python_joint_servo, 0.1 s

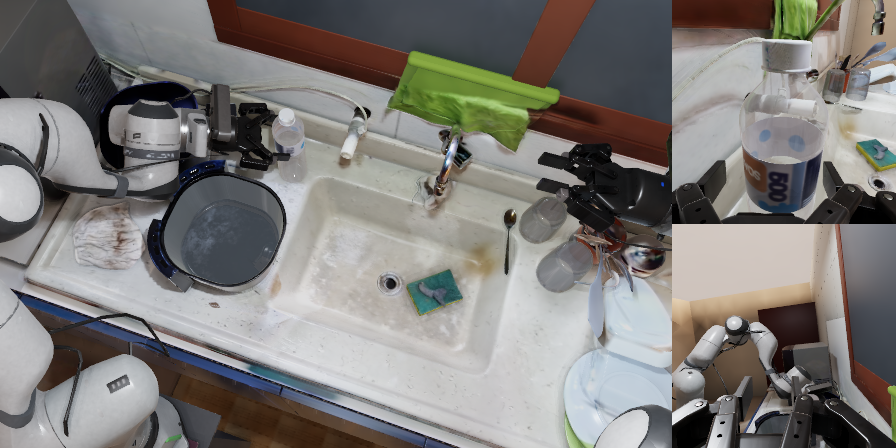R joints -43 16 22 -109 76 66 -117, 526 -226 484, -10 99 14, 98 12 -13, 40. L joints 51 41 -41 -116 -70 129 142, 640 232 145, 38 -88 -29, -92 -40 0, 88. Camera 87 -59 1193, 35 12 -93, 32 -95 0
right.servo_j([-0.747, 0.277, 0.382, -1.904, 1.326, 1.149, -2.044])
right.gripper.move(0.040)
left.servo_j([0.895, 0.717, -0.713, -2.025, -1.228, 2.256, 2.478])
left.gripper.move(0.088)

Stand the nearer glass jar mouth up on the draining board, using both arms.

left.servo_j([0.940, 0.664, -0.714, -2.051, -1.213, 2.205, 2.453])
